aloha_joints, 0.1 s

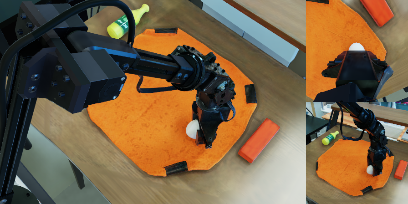R joints -11 25 18 3 43 25, 327 -69 22, 0 -1 -100, -63 -77 0, 39. Camera 52 -218 629, 36 35 -86, 70 -72 0
[-0.198, 0.439, 0.317, 0.051, 0.750, 0.444, 0.70]

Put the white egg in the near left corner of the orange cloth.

[-0.194, 0.399, 0.316, 0.048, 0.787, 0.450, 0.00]
